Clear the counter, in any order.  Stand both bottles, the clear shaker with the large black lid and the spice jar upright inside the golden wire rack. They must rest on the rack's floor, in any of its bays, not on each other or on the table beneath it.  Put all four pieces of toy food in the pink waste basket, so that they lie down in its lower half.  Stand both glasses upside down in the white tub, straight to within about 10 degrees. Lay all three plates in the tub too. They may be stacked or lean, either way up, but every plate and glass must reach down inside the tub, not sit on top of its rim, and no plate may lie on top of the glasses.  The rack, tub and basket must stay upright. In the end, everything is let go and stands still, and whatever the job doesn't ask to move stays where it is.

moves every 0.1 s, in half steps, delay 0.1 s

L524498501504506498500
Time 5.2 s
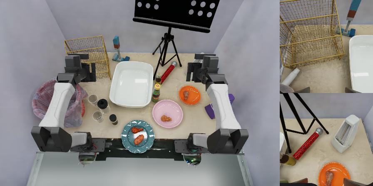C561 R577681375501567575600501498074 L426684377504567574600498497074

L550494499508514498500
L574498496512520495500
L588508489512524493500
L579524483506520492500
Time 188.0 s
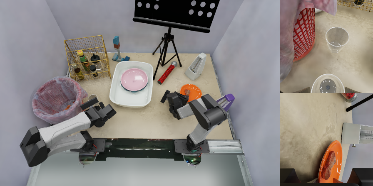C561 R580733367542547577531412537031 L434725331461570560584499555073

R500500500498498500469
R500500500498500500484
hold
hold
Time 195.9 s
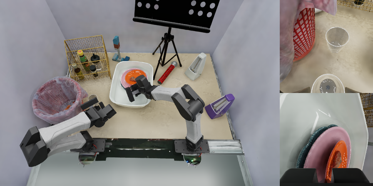C561 R498726392454566559470426560001 L434725331461570560584499555073

R480496509502498504499
R480500507500498502499
R480506507
R482510505498498500499
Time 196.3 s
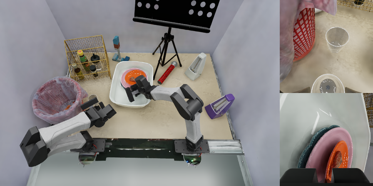C561 R497727392454566559470426560002 L434725331461570560584499555073

R484514503496498500499
R484510503
R486508501
R488506501
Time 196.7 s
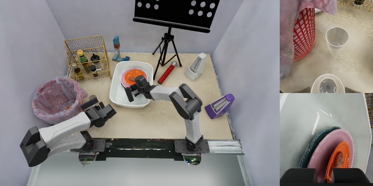C561 R497727393454566559470426560002 L434725331461570560584499555073

R488506501
R488506501
R488504501
R490504499
R494502498
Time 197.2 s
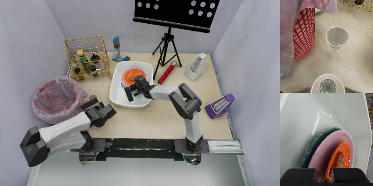C561 R496728393454567558470426560002 L434725331461570560584499555073

R496502498
R496502498
R496502498
R496502498
R496502498
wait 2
R500496498496500500514
R498490498492500498514
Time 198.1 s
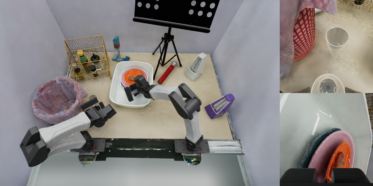C561 R496728393454567558469427561002 L434725331461570560584499555073

R503482490492500498512
R503464488498500502500
R507452482500500502500
R511438475
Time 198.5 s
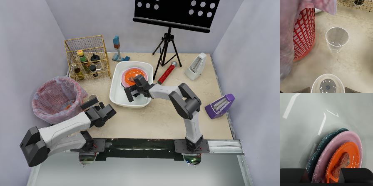C561 R497730391456573552467433566015 L434725331461570560584499555073

R510412473504500506500
R510394471506500506500
R510384469505502512500
R506378472503502518500
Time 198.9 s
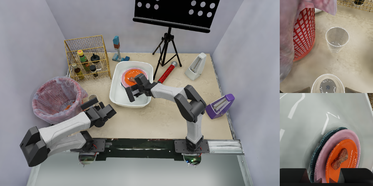C561 R500723386458576549466436569015 L434725331461570560584499555073

R504392472496506530500
R500406472488508539500
R500424468481512545500 L500500500500500500460
R506438468475514546500 L500500500500500502460
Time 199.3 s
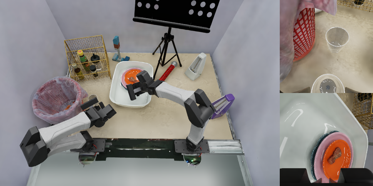C561 R501714381452575546472438573015 L434725331461570560584499555073

R512448467471514546500 L500500500500500500460
R514456463469514546500 L500500500500500500460
R516464457467512546500 L504478502502500498460
R515470453466512544500 L510458503504500496460
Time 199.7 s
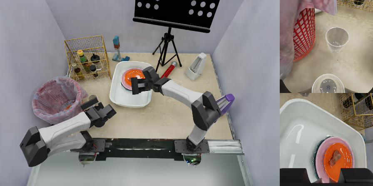C561 R501708377440570539491446583015 L434725331461570560584500555058

R513468455466512544500 L520428505506500494490
R512466457468510542500 L533408508507500490490
R508468467478508533500 L531426508509500487490
R510468465478508533500 L545442511511502475490
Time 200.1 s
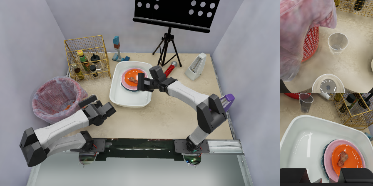C561 R503706371428563530508465593015 L434715330460571558583501555058

R512468463474510536500 L557450511510504465490
R518466459470512540500 L571452512509508455490
R518462459468512542500 L581458513509510447490
R517464455464510540500 L583466509507510448490
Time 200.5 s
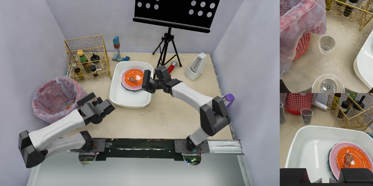C561 R504703368419553526518481596015 L442709332473572564582483554058

R515464453462510540500 L580468505505512448490
R515464453462510540540 L578468504505512448490
R517464451462510540540 L576472502505512450490
R521464451460510540540 L570478498503512452490
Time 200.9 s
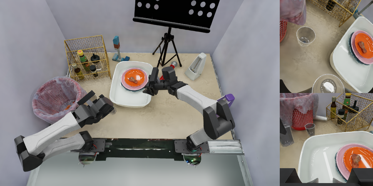C561 R505700363411540522526503597041 L455703335498572570576455548058

R521466451458508540522 L564488496501512454490
R523466451458508538509 L562488496501510452490
R523468449456508537500 L562486498501510452490
R523466447454508537500 L562484502501508452490
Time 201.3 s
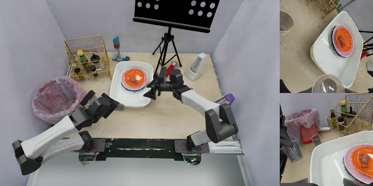C561 R508696359405525521528527592073 L466699337521564574563433540058

R525466448454508537500 L560484507501508452490
R527466448450506535500 L557484511501508452490
R527468448448506535500 L555484513501510452490
R527466450448506535500 L551482513499510452490
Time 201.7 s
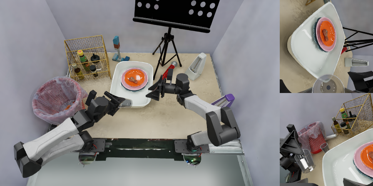C561 R511691355403510521523549584073 L477694341540550577542416533058

R529468450446506535500 L551480515499510454490
R527468452446506533500 L549480515497510454490
R525470454446506531500 L543484516495512456490
R520478465457506522500 L528496506492510470490
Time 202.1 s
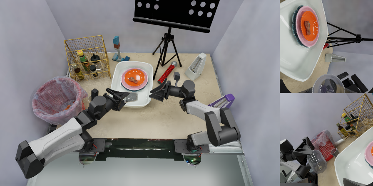C561 R514687350403498523516566573073 L484687346552533579521406526058

R514478471463506520500 L524498505493510474490
R511476477471506520500 L524492505495508474490
R511476481475506519500 L521490509495506474490
R509484487481508513500 L514502503493506482490
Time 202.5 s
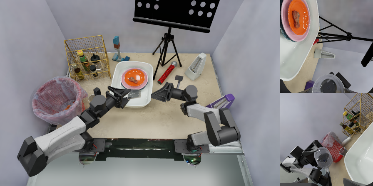C561 R516683345403491524506581558073 L489682349560520577502403523058

R502492498484508509500 L510506501493504488490
R496492502492510506500 L508506500493504490490
R490492505496510506500 L508502502495504490490
R488492507498510506500 L508502504495504490490
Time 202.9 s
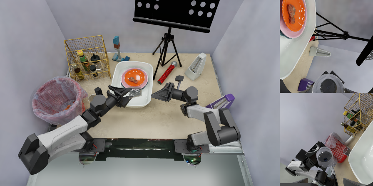C561 R516682345404489525504586551073 L490680349563515576495403523058

R486492507498508506500 L508504504495502490490
R486488507500508506500 L508506504493502490490
R490486507502508506500 L506510502494502494490
R494484506506508506500 L504512500494502496490
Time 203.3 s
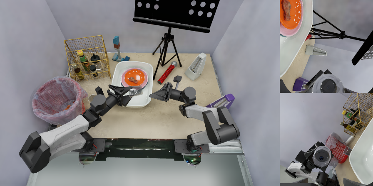C561 R513683345404489526503588548073 L491679350564511576490403522058

R498484508506508504500 L504512498494502498490
R500484506506508504500 L504510498
R500484504508506504500 L504510498
R500484504508506504500 L504510498
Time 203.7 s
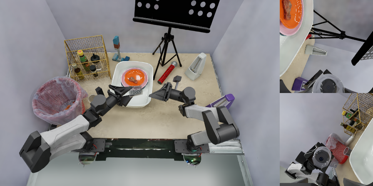C561 R513683345404489527503588547073 L491679350564511576489403523058

R500484504508506504500 L504510498
R500484504508506504500 L504510498
R500484504508506504500 L504510498
R500484504508506504500 L502508498
R500484504508506504500 L502506498
R500486502506506504500 L502504498
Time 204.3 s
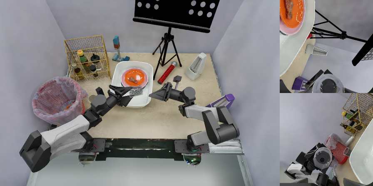C561 R513682346405488528503588548073 L491679350564512576489404525058

R500488502506504502500 L502504500
R500490498
R500492498
R500490496
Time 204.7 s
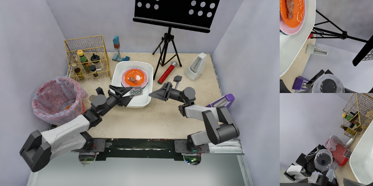C561 R513682346405488529503587548073 L491680350564513576489404525058

R502492496
R502492496
R502492496
R502492496
R502492496
R502492496
R502492496
R502494498
hold
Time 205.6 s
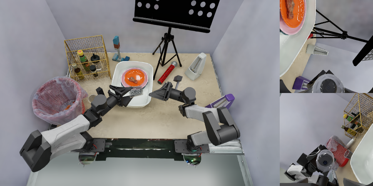C561 R513681346405486529503587550073 L491680350564513576489404525058

hold
hold
R484498505
R469496510498500500500
R457490515
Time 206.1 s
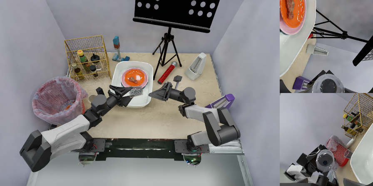C561 R512681346405487529503587549073 L491680350564513576489404525058

R455490523
R471502522
R473506522
R473506520
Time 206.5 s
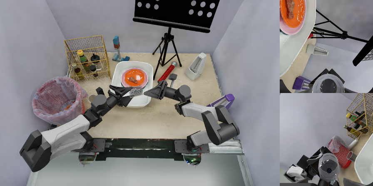C561 R506678347405486527502586551073 L491680350564513576489404525058

R471504520
R481506517
R483508515
R481508513
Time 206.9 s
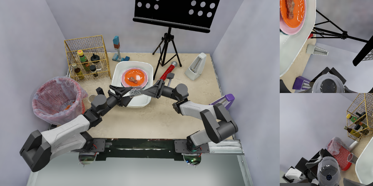C561 R502677348405486528502586551073 L491680350564513576489404525058

R479508513
R479506515
R479508515
R483508513
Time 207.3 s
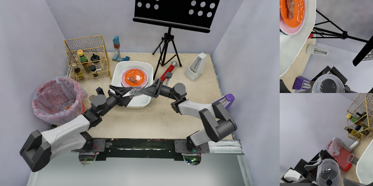C561 R500677349405486528502586551073 L491680350564513576489404525058

R489510511
R495510510
R494512508
R494512508
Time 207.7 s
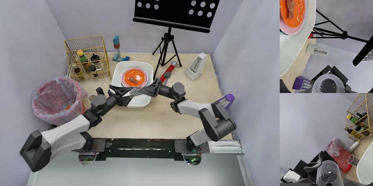C561 R498677350405486529502586551073 L491680350564513576489404525058

R494512508
R494512508
R494512508
R496508504
R498504502
hold
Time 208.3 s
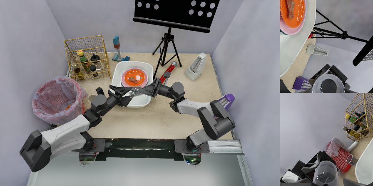C561 R498678350405487529503587550073 L491680350564513576489404525058

hold
R498502500500498500460
R498502500500498500460
R498502500500498500460
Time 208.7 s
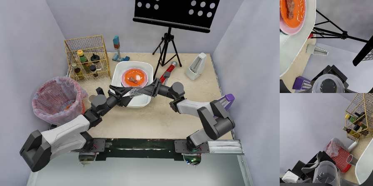C561 R498678350405487529503587550059 L491680350564513576489404525058

R500502500500498500460
R500502500500498500460
R500502500500498500460
hold
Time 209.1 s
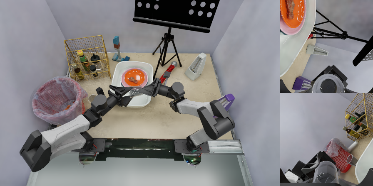C561 R498678351405487529503587550049 L491680351564513576489404525058

hold
hold
hold
L500498498500502500516
L500498498500502500516
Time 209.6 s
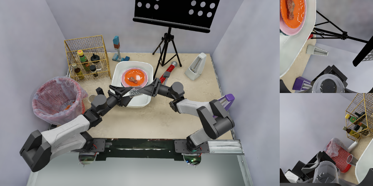C561 R498678351405487529503587550049 L491680351564513576489404525058

L502498498500502500516
R500496498
R500496498
R500496498
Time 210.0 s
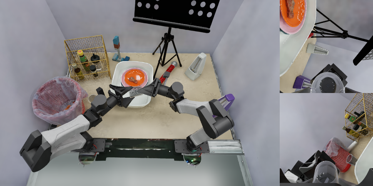C561 R498679351405487529503587549049 L491680350565513575489404526074

R500496498
R500496498
R500496498 L481496483
R500496498 L466492464
R500496498 L451484451504502502500
R502496500 L447486447506504504500
R502496498 L458500464509514516500
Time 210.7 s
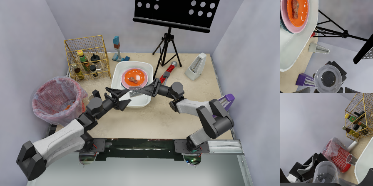C561 R498679351405487529503587549049 L486679344565515575491404527074

R500496498 L471510480512522527500
R500496498 L481516491510532537500
L489500489516540539500
R502496500 L493482490522546537500
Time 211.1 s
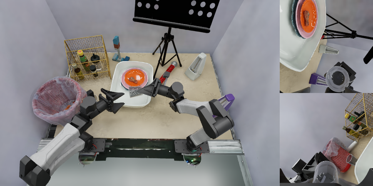C561 R498679351405487529503587549049 L478685343566527570508405529074

L493484490522548537500
R520494501 L490492495522548537500
R538494502 L486494497524548537500
R544496503504500494490 L482494501526548537500
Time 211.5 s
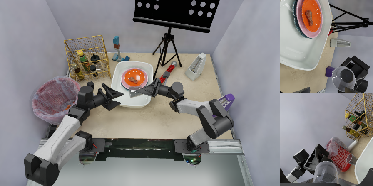C561 R498679351405487528503587549049 L476687343571539558530408525074

R542500502503498488490 L478494507528548536500
R524506499509494477490 L475496513530548536500
R510508503518492471490 L473498518530548534500
R501502510530492466490 L469502520530548534500
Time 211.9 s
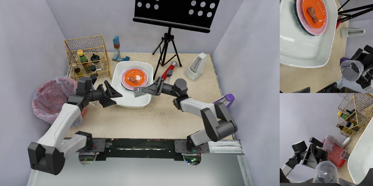C561 R503682353404498528511589544049 L471690343573554541554417513074

R497498514536490466490 L467504524530546536500
R495498516540490464490 L464506528530546536500
R493502516542488462490 L460506532530546536500
R491504519544486459490 L454510535528544536500
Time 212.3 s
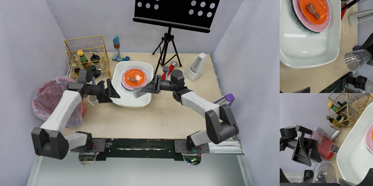C561 R503685355404516524526584547049 L467692344571564528567426498074

R489508523544488457490 L450514537528544538500
R490518531542490456490 L446516539526542541500
R492530535537490452490 L444516541526542541500
R496534538535490450490 L440518541524542541500
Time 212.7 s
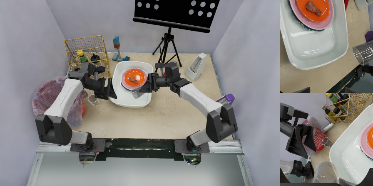C561 R501685355408535518538571560049 L461694346565574516576439478074

R498532540533490450490 L438518540522542543500
R500528540533490450490 L436518540520542543500
R500528538531490448490 L436516540518544543500
R504530538531490448490 L436514540518544543500
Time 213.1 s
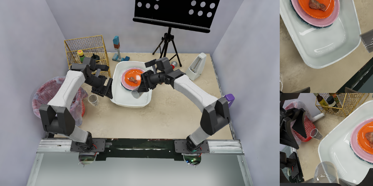C561 R500689358420558515550551570049 L452697350551586507579457456074

R506532538529490448490 L436514540517544543500
R510532537527490446490 L434514538515544543500
R510532537525490444490 L434512538513544543500
R510532537525490446490 L432512536513546543500
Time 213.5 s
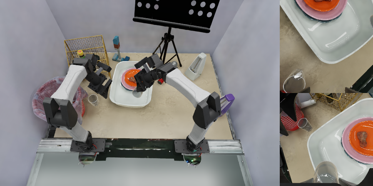C561 R499692361436575516555530578049 L443700354535594502575473439074

R512534537525490446490 L432510536513548543500
R514542533521492453490 L430512530510546541500
R514544529518494459490 L431512526508542538500
R515542523512496467490 L439510520506534534500
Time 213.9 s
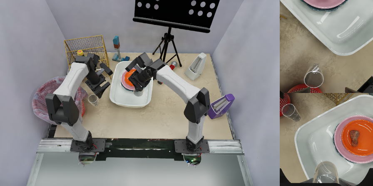C561 R498696365453586520554510584049 L434702358517598501564489424074

R515538515509498477490 L451518511501526526500
R513534511507500486490 L462526506499518520500
R512532505505500490490 L470530504499512514500
R514538497501500488490 L476526501499510512500
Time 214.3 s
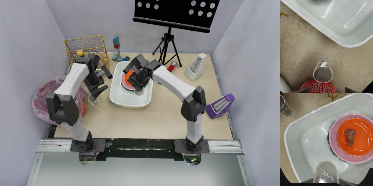C561 R498699367460589523553502585049 L428704359508600501555496416074

R516540491497500488490 L478524499499508510500
R512536493497500490490 L478522501499506510500
R512538493497500490490 L478520501500504508500
R514540491497498490490 L478518501500504508500
